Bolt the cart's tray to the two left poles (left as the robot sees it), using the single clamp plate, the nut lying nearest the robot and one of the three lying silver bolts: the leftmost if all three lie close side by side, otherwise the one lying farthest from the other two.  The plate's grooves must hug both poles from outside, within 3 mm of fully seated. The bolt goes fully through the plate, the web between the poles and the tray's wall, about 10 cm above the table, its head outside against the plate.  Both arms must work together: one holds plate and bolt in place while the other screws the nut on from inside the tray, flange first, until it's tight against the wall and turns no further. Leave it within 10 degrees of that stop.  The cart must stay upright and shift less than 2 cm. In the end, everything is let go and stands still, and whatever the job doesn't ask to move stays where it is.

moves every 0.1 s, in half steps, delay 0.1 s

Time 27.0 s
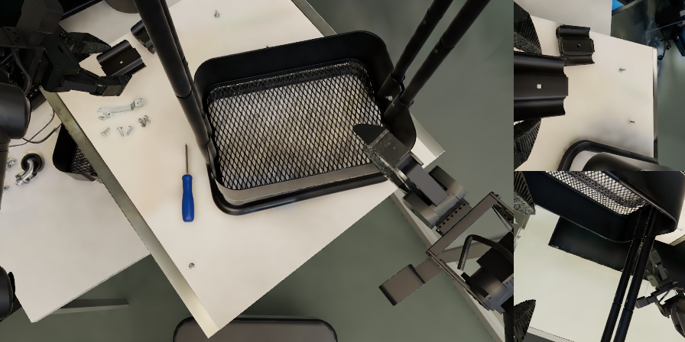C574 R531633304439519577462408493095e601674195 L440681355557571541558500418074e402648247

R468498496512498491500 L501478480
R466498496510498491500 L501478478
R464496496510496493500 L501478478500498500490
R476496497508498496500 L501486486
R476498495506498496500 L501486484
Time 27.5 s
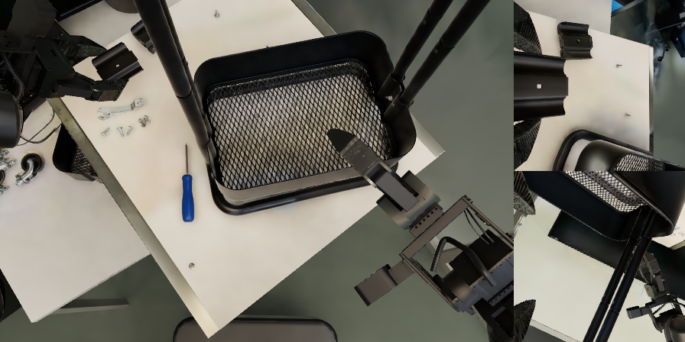C574 R525633304440517578456411485095e599675197 L440676351557571542559501419074e399648245

R472498494508498494500 L501486480
R468500494510496491500 L501480476
R466500494510496491500 L501482476
R466498496510498491500 L501482476500498498490
R466498494510496491500 L501482476e495508490
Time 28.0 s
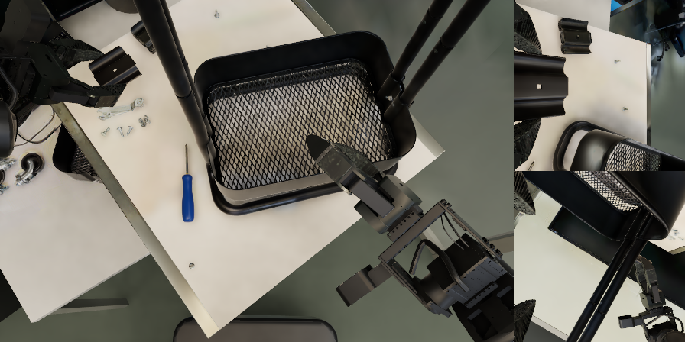C574 R518634303440516579450416478095e597676199 L440672345557571542559500419074e396649242

R474498494508496496500 L501488484
R476498493508498496500 L503488482
R472500494508498494500 L505488476
R465502492510496491500 L502484474
R467500492510498491500 L500484474500498500490
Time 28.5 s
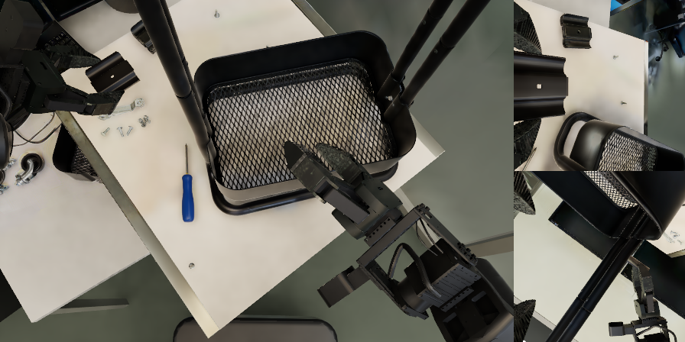C574 R512635303440514579445422472095e594677201 L441668340557570543560500420074e395650240

R467500490510498493500 L502484474
R465500492510496493500 L502484474
R474500494506496496500 L501490482
R476500493506498494500 L501490482
R474502494510498491500 L503490476
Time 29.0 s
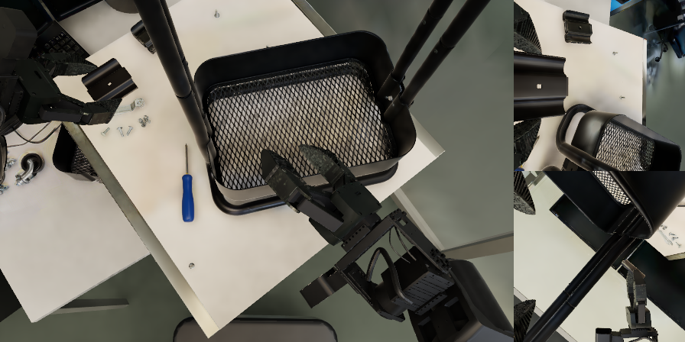C574 R506636302440512579440427466095e592679202 L442665335556571543560500420074e392650238

R467502490510496491500 L502488472500498500490
R467502490510496493500 L502488472
R467500490510498493500 L502486472
R467502490510498491500 L502486474
R475500491506498494500 L501492482
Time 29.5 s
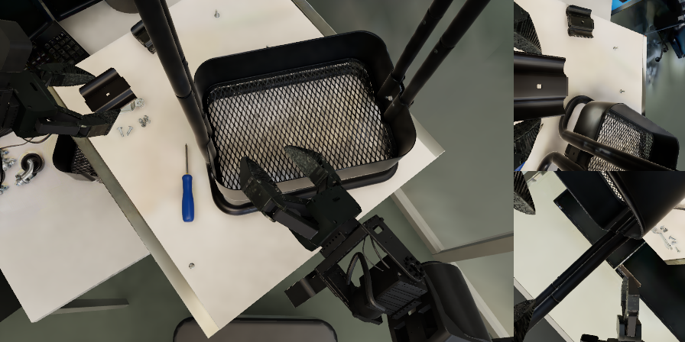C574 R499637300440510580435436460095e589680203 L442662328556571544561500421074e390650235

R475500491506498496500 L501494480
R473502492510498493500 L502492474500498500490
R467504488510496491500 L504488472
R467504490508496492500 L504490472
R467502490510496493500 L502490472
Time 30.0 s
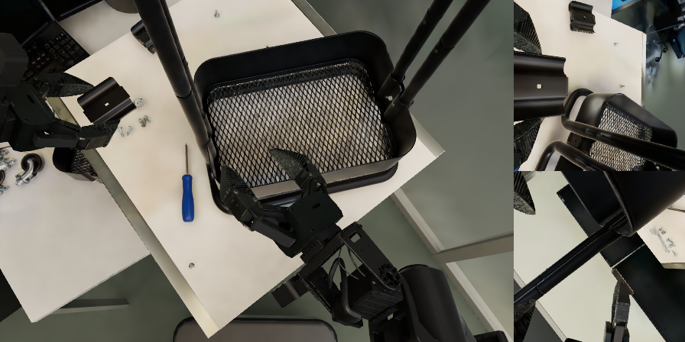C574 R493638299440509579431443455095e586681205 L443659322556570544562501421074e389650233

R469502490510498493500 L502490472
R477504489506498496500 L501492480500498500490
R475504489506496494500 L503494480
R473504490508498492500 L504494474
R469504490510498491500 L504492472
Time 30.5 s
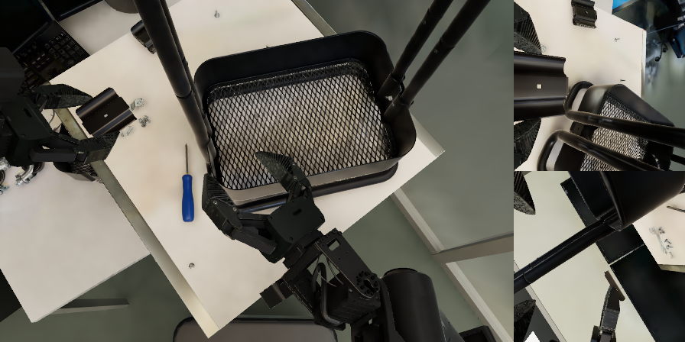C574 R488640297440508580428451451095e584682206 L445658316556570544561500421074e386649231

R467504488510496493500 L500492472e450440471
R467506488510496493500 L494486474500494502490e454444473
R469508488510496491500 L494482474502494502490e467454476
R477506491506498494500 L493484484
R477506491506498494500 L499490484
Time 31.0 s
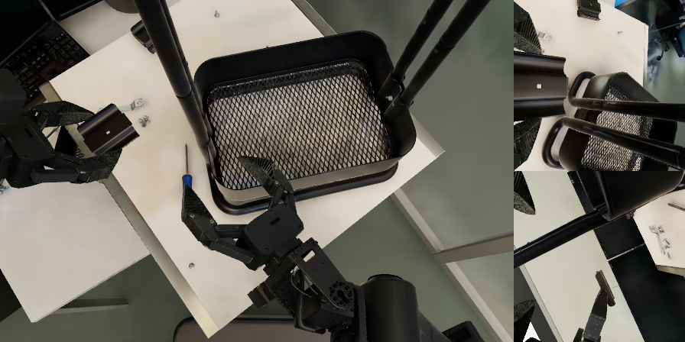C574 R481641295439505579426460446095e582682207 L445656310555571545563501422074e379641225

R475508491508498494500 L505496476
R469510488508496492500 L504498472
R469510488508498492500 L502498474500498500490e483482479
R471508490510498491500 L502498474e485480479
R469510488510498491500 L500496474
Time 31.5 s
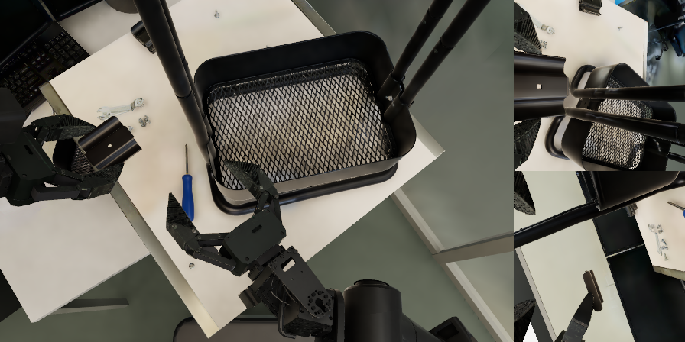C574 R475643293439504579424469443095e580682208 L447655303555570545563500423074e376638221

R477506491506498496500 L501498482
R477506489506496496500 L502498494e485476483
R477506491508498494500 Le479462477
R471510488510498491500 L492504500
R471510490510498491500 L498506498
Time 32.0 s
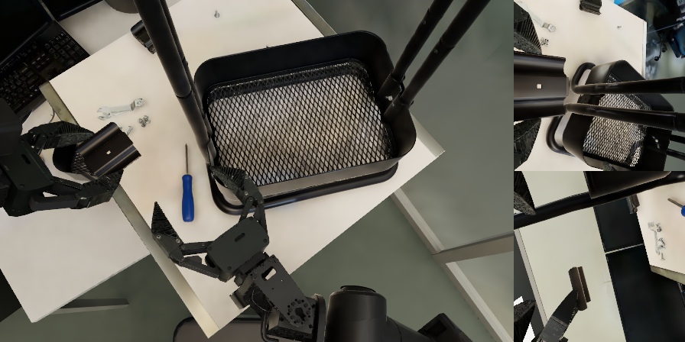C574 R470646291438503579423479440095e579682210 L447654301555570545563501423074e373634217

R473510490508496492500 Le487470483
R475508489508496494500 Le481454475
R479506491506498494500 L492504500
R479508491504498496500
R484504493506498496500 Le487460481
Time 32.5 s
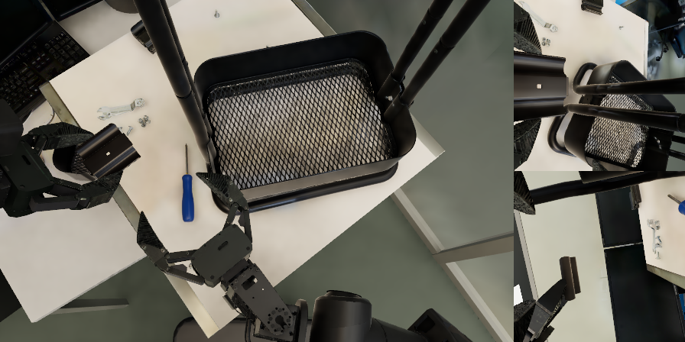C574 R465648289437502578423487438095e578682212 L447655300554571545563501423074e371629214

R484508493506498496500e503494514 Le485452477
R486506493506498496500 L494502500
R488506495504500496500
R490504495504500496500
R490504495 Le493470488
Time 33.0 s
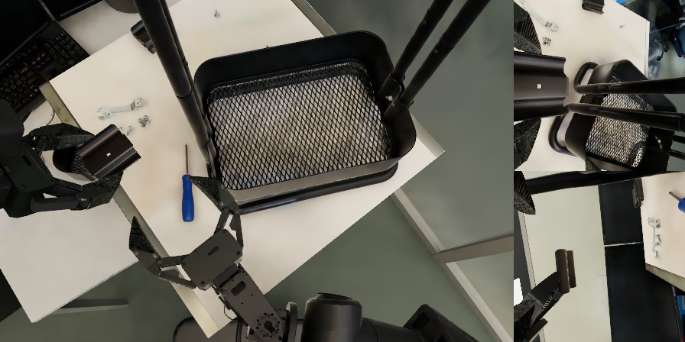C574 R462649288437501577423492437095e578682214 L447655300555570545563500423074e370625212

R490504497504500498500 Le493470488
R492504496504500498500
R492502496
R492502496502498498500
R492500498
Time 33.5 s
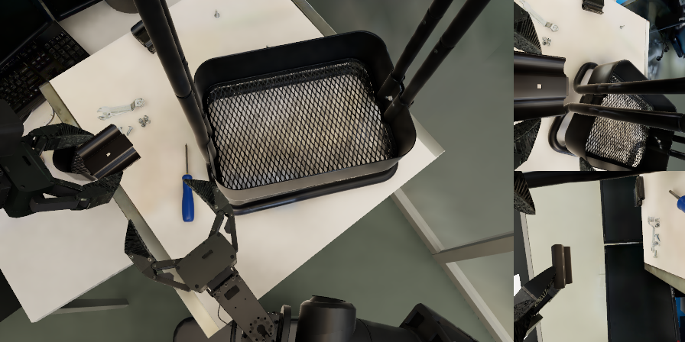C574 R460650287437500577423495437095e577682214 L447655300555571545563500423074e369622211

R494502498502500498500
R494502496
R494502496502498498500e503494512
R494502498e505494512 Le498486496
R496502498502500498500 Le498486496
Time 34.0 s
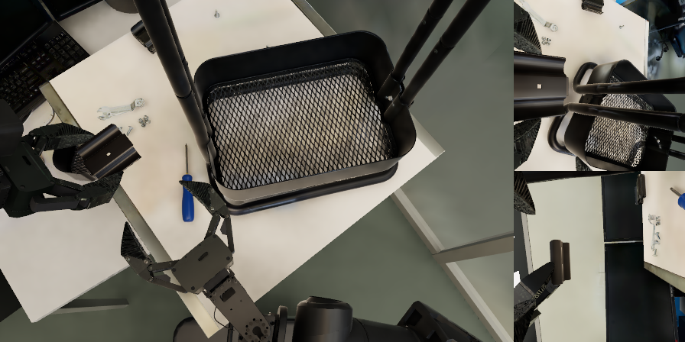C574 R459651287436500577423497436095e576681215 L448655300555570545563500423074e369621210

R496502498
R494502498502500498500
R494502498
R494502496502500498500
R496502496
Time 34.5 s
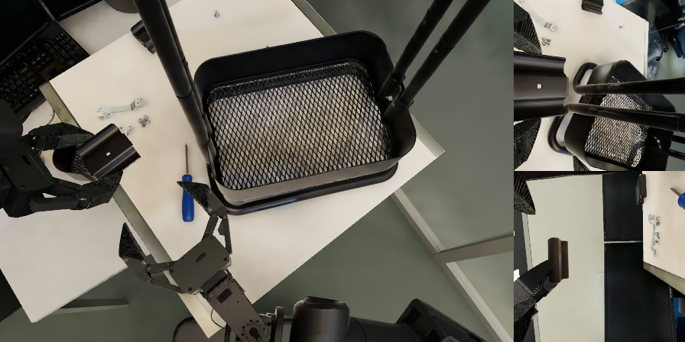C574 R458651286436500577423499436095e576681216 L447655300555571545563500423074e369620210

R496502498
hold
hold
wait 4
R479496521
R459494545
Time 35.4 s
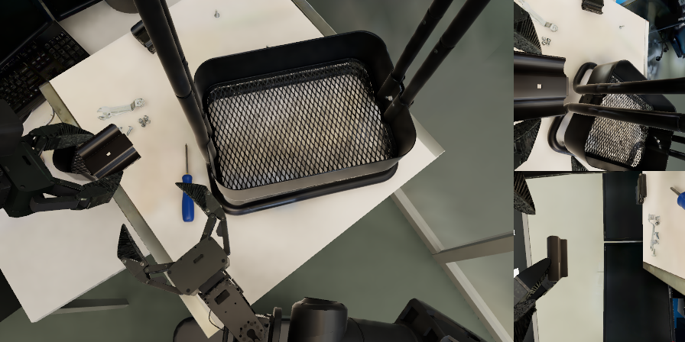C574 R456652287436501577423500436095e574681218 L447655300555571545563500423074e369620210

R468492532
R474492530e480488533
R470496532e480484537
R470492536
R481494519
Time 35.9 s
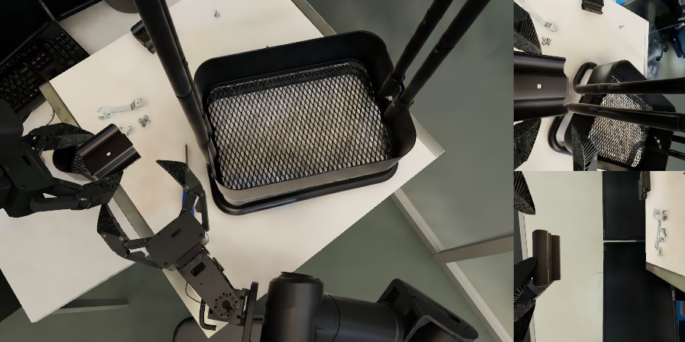C574 R448651296437501577423500437095e568679225 L447655300555571545563500423074e369620210

R483496515
R483498517e495486524
R483498517e498482528
R487498515
R491498511
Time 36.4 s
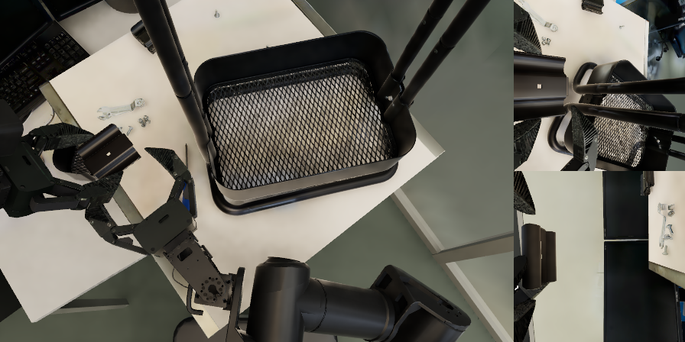C574 R445650300437500577423500437095e565676230 L447655300555571545563500423074e369620210

R490498509
R492498506
R492498506e505484522
R492498506e507482524
R495500510
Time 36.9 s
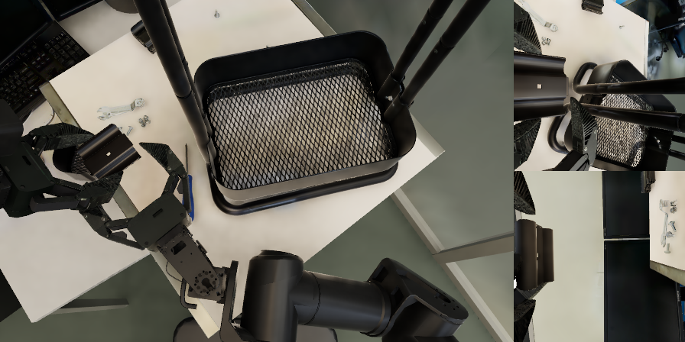C574 R443650302436500577423499436095e564675232 L447655300555571545563500423074e369620210

R496500506502498498492
R498500500500498500492
R500500498500500500484
R500502498500500500484
R500502498500500500484
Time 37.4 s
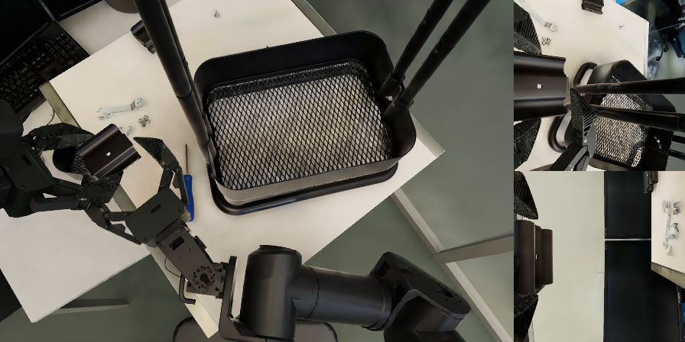C574 R442650303436500577423500436081e564673234 L447655300555571545563500423074e369620210

R500500498500500500484
R500500500500500500484
R500500500500500500484
R500500500500500500484
R498500500500500500492
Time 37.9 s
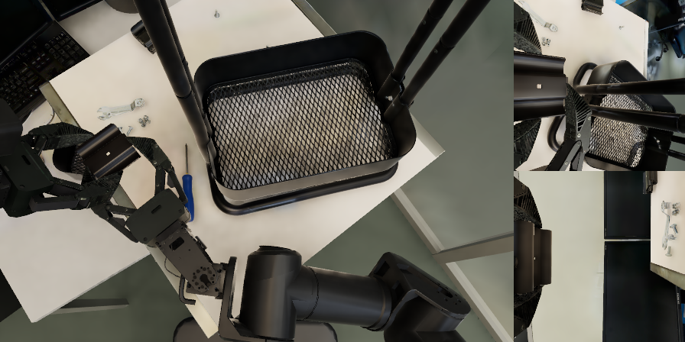C574 R442650303436500577423501436070e564673234 L447655301555570545564500423074e369620210

R500500500500500500492
R500500500500500500492
hold
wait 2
L500500500500498500514
L500500500500498500513
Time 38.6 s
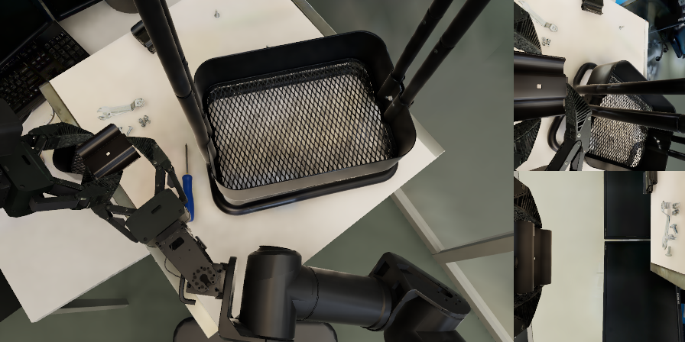C574 R442650303436500577423501436070e564673234 L447655301554570546564500423074e369620210

L500500500500500500511
L500500500500500500506
hold
hold
hold
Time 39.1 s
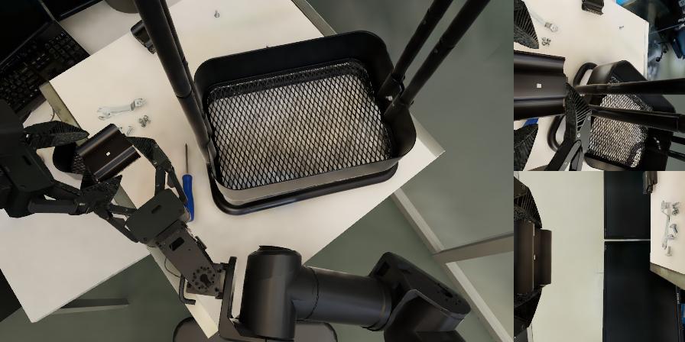C574 R442650303436500577423501436070e564673234 L447655300554570546564500423086e368619209

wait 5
L494490496
L490480493
L485476491
L485476491
Re509486516 L483478489
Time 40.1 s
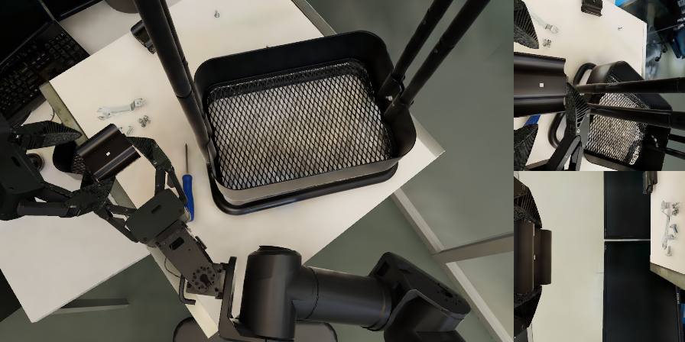C574 R442650303436500577423501436070e564673235 L445650299555570546564500423086e368615206

Re511484517 L485478489e499460476
R502498504 L483480489e501466476
L492484492
R508500492496500504490 L484490507502498500486
R513500483494500506490 L481500515500498500486
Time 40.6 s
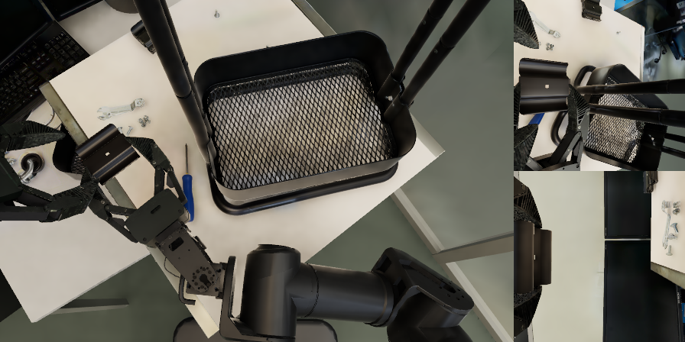C574 R442650303436500577423500436070e566672236 L443646297555570546564500423084e367606201

R517500479492500508490e526496496 L475500521500498500489
R519500479492500508490e526496498 L479498521500498498495
R517500479494498508490 L477498521e500490494
R517500479494500508490 L477498519502498498500e502486492
R517504477492500506490 L475502519
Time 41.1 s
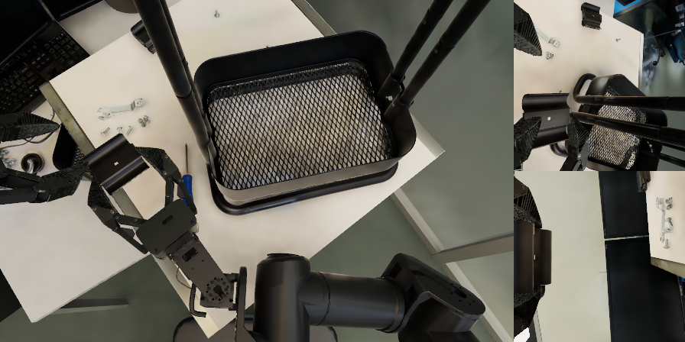C574 R447650298436500577423491436070e570673233 L437645302554569547565501424073e367606201

R515502479492500506490 L479502517
R515502481492500508490 L483504517502498496480
R517502481492500508490 L483514517504496496480e501472476
R519502479492500508490e524498493 L475522514502494498484
R519500479492500508490e524496493 L477520515502496496494
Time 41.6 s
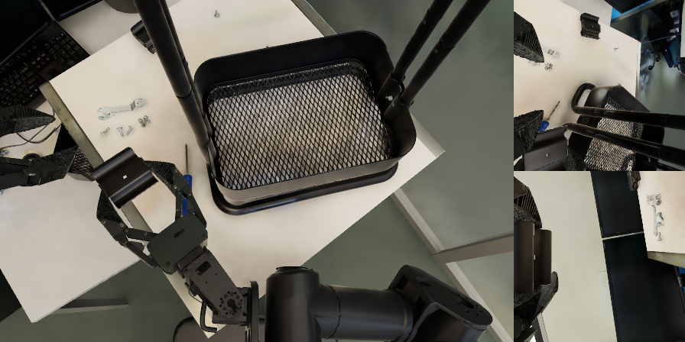C574 R451650293436500577424482437070e574675229 L432647306555567550567501426054e368604198

R517502477492500506490 L477518517504496496500
R517502477492500506490 L477520515504496498500
R517502477492500508490 L477520515502496498500
R515504481492500508490 L481516515502496498500
R509506487492500506490 L485518513502496496480
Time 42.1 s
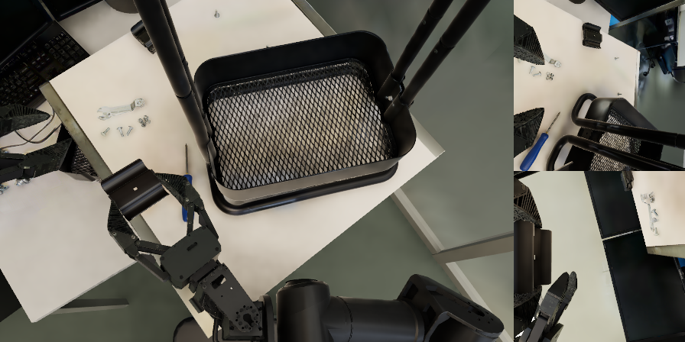C574 R455650288436500577426474438070e577676226 L428651310555564554569501428053e368602196

R504508494492500506490 L487524511504496496480
R502506498492500508490 L485528511504494498484
R502506500492498508490 L484530509502496498494
R500508500492500506490 L486528509502496498500
R502508500492500506490 L487530511502496496500
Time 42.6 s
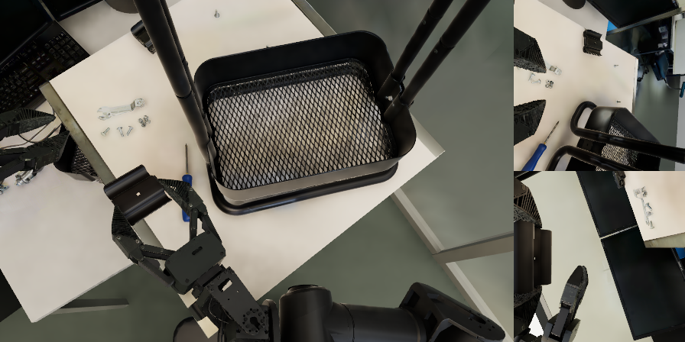C574 R455651287436500577428467439070e578677223 L425656313555560558571502430034e368602195

R502508500492500508490 L487532511502496496500
R502508500492500508490 L486530509502496498500
R502510500492500506490 L490530507502496498488
R500508500492500506490 L492530506504496496488
R500506500492500508490 L492534506504496496490
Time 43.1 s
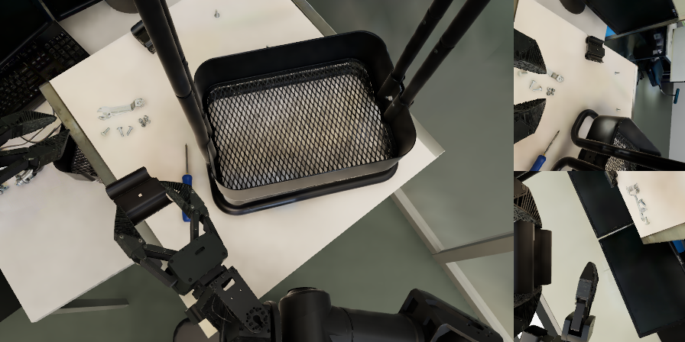C574 R456652287436500577430459441070e578679220 L423662316555556562574502433026e367603196

R500506500490500509490 L492536504
R500508500490500509490 L492534504502496498500
R502506500492500508490 L494532506504496496500
R500508498492500506490 L494536504502496496500
R500508500492500506490 L494534504
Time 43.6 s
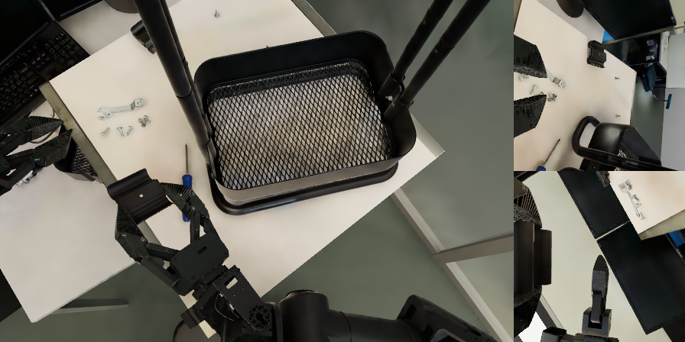C574 R456653287436500577433451444070e577680217 L421670318554553565576502435022e367605196

R500506500492500508490 L496532504502496498500
R502506500492500508490 L498532506504496496500
R500508500492500508490 L500538502502496496500
R500508500492500508490 L500538502502496496500
R500508500490500507490 L500536502502496498500
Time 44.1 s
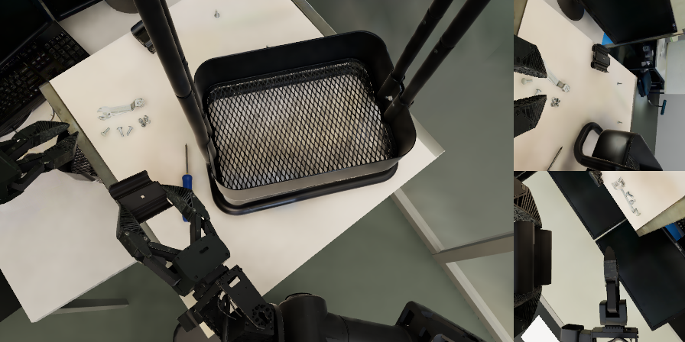C574 R456654287436499577437444447070e577681215 L421676320554549569578502438022e367609198

R500506500490500507490 L498536502502496498500
R502504500492500508490 L500534502502496496500
R502506500492500508490 L498534502502498496500
R500510500492500506490 L502534502502498498500
R500508500492500508490 L502534502502496498500
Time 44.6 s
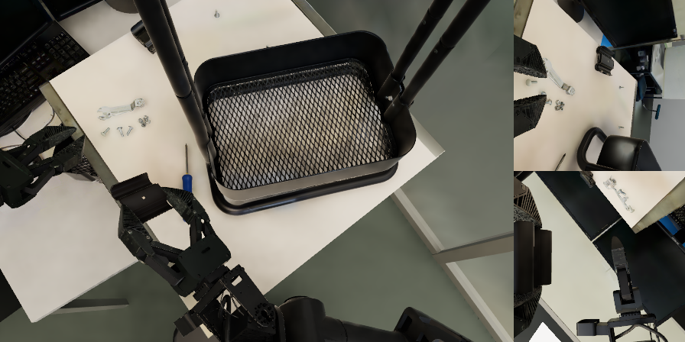C574 R456655287436500577440437450070e576682212 L421684321552546571580502440022e367613200

R500506498492500508490 L504534500504496496500
R500508500492500506490 L504534500504496496500
R500506500492500506490 L504536500
R502506500492500506490 L504530500502498498500
R500506500492500506490 L502526500502496498500
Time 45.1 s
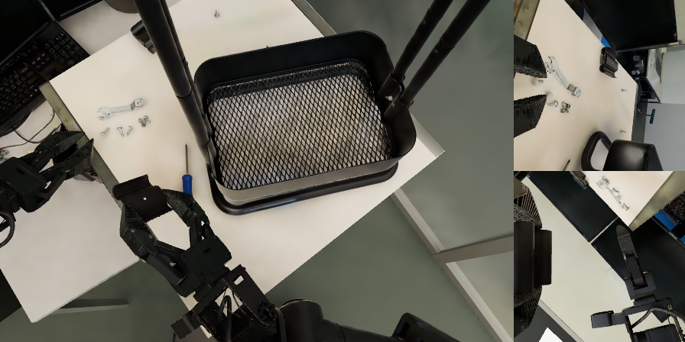C574 R456656287436500577444431453070e575683210 L422690322552542575582501443022e367618202

R500504500494500506490 L502526498500498496500
R500504500494500506490 L502524500502498498500
R500506500494500504490 L500520500
R500508500489500513490 L502514498
R502512500483500519490 L500506498
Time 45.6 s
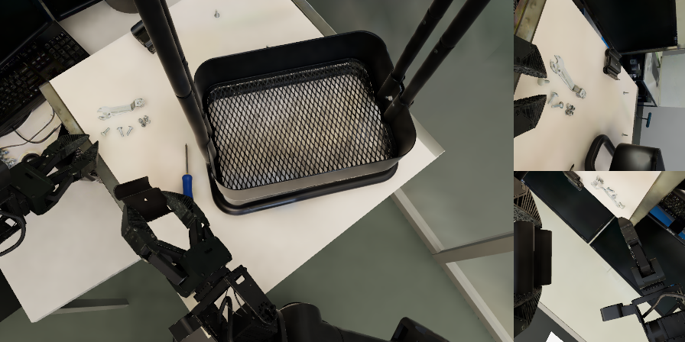C574 R456657287436499577449426457070e575684208 L422694322551541576583501444022e367621203

R502516498483500519490
R502514498483500517490
R500514498483500517490e498502494
R500512500485500515490e500502496
R498514498489500511490
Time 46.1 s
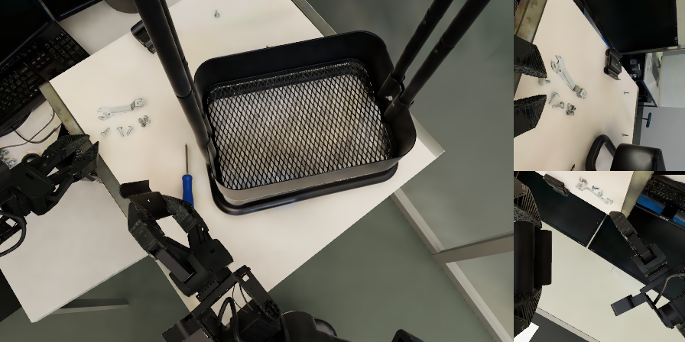C574 R457659287436500577461414468070e573686203 L422695322551541576583501444022e367622203

R500510498489500513490
R500510498489500513490
R502510500489500511490
R500510500490500509490
R500508500490500509490
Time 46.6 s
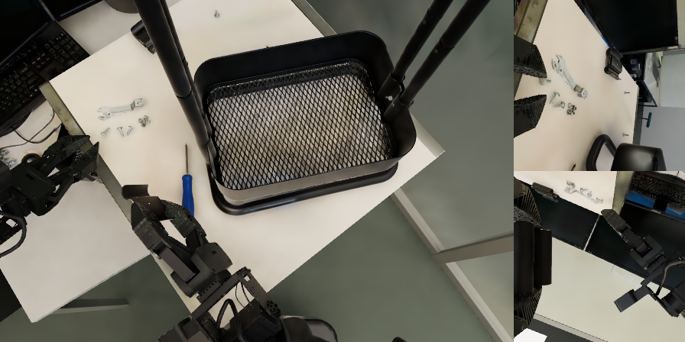C574 R457661286436500577470408475070e572687201 L422695322551541576583501444022e367622203

R500508500490500509490
R502506500494500506490e504498508
R500506500494500506490e507496510
R498510498492498506490
R498510498490498509490
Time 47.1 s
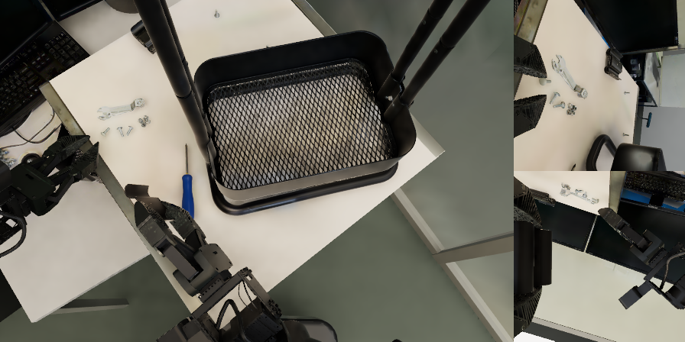C574 R457662286436500577476405480070e572687200 L422695322551541576583501444022e367622203

R500510500490500509490
R502510500492500508490
R500508500492500508490
R500510500490500507490
R500506500492500504490
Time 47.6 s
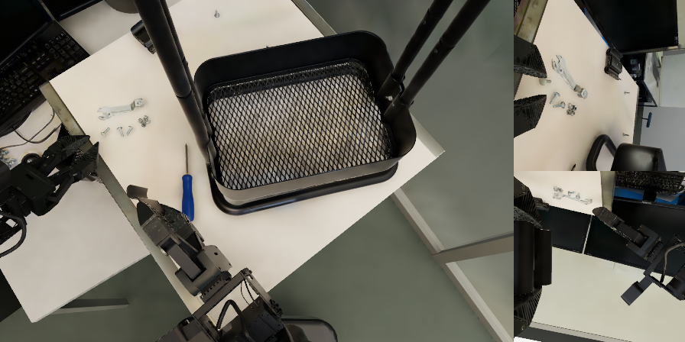C574 R457663286436500577483403485070e572687198 L422695322551541576583501444022e367622203

hold
hold
hold
hold
hold
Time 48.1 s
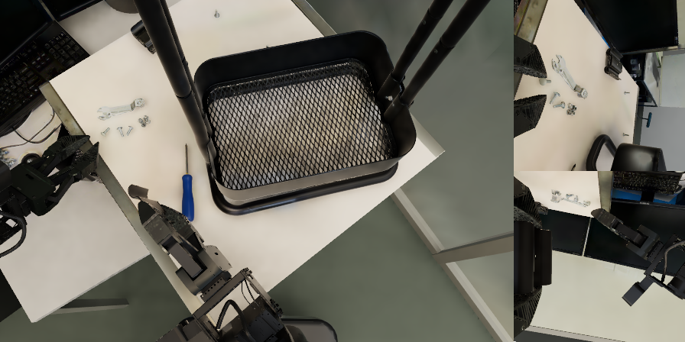C574 R457664286436500577484402487070e572687198 L422695322551541576583501444022e367622203

hold
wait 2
L502506506
L503510510500498498500
L503512510
L501510510
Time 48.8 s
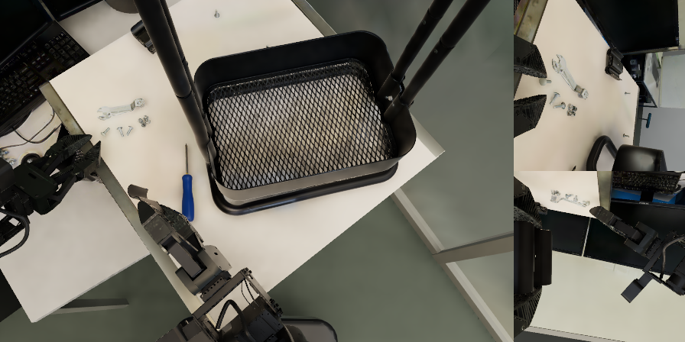C574 R457664286436501577484402487070e572687198 L423696323550540576583500445022e368624204

L500510508
L502508508500498500500
L502506506
L502504506
L500504506
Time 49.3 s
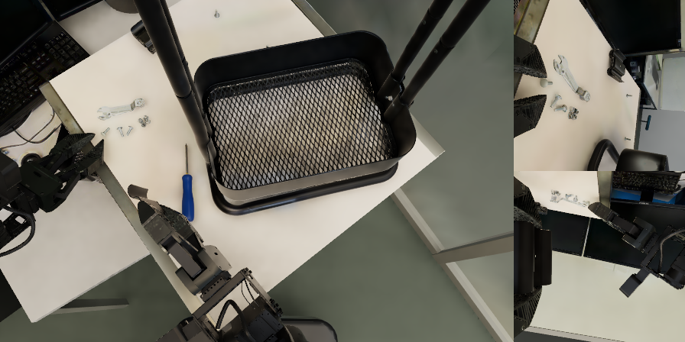C574 R457664286436501577484402487070e572687198 L423699324550540577584500446022e368626205

L500504506500498500500
L500504506
L502504506
L500504506
L500502506
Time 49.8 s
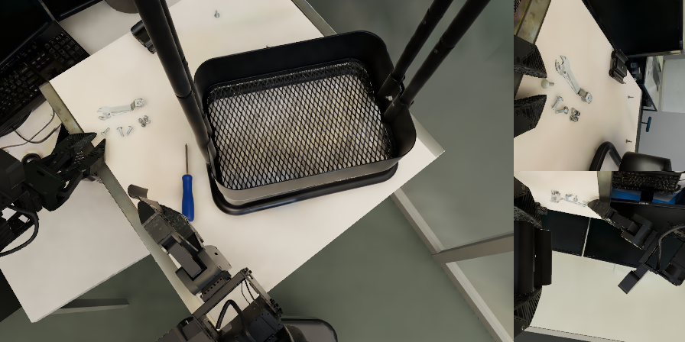C574 R457664286436501577484402487070e572687198 L423701325549540577584500446022e369628206

L500500504
L502500504
L500500506500498502500
L500500506
L502502504
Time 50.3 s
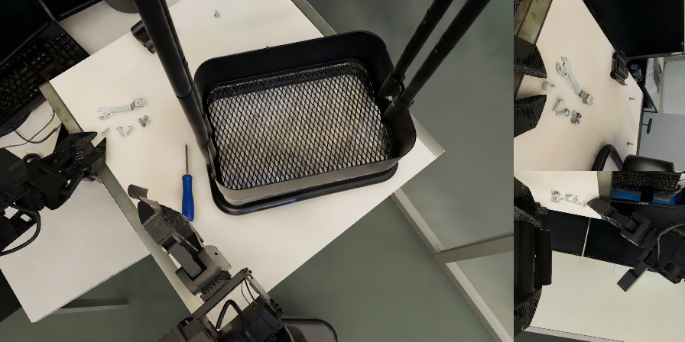C574 R457664286436501577484402487070e572687198 L423701326548541578585501447022e369629206

L502502504
L500504504
L500504504
L500506502
L500504500
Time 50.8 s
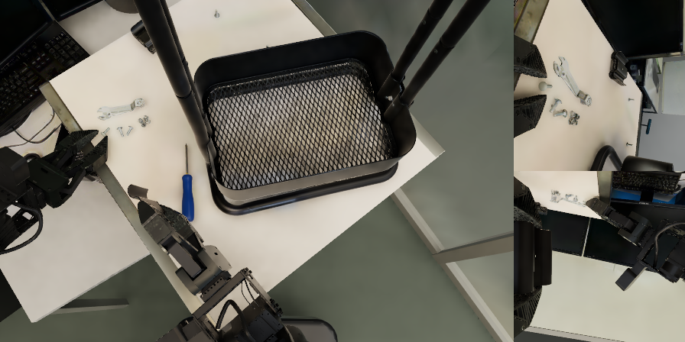C574 R457664286436501577484402487070e572687198 L424701327548540578585501447022e369630207

L498504500
L498504500
L498504500
L500504498
L500504498
L500504498
L500504498
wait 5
L500500498
L500498498
hold
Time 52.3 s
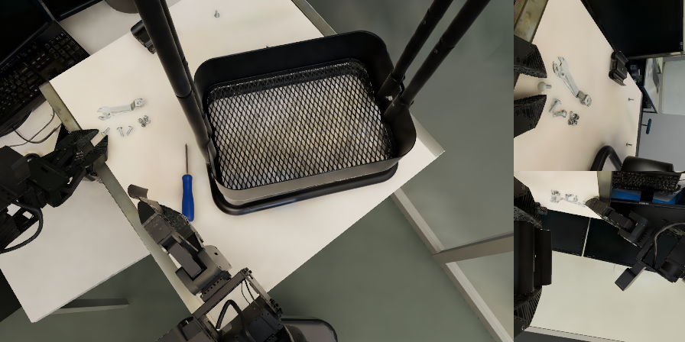C574 R457664286436501577484402487070e572687198 L424701328548540578585501447022e369630207

L500500500500504500500
L500500500500504500478
L498500500500502500478
L498500500500500500485
L498500500500500500489
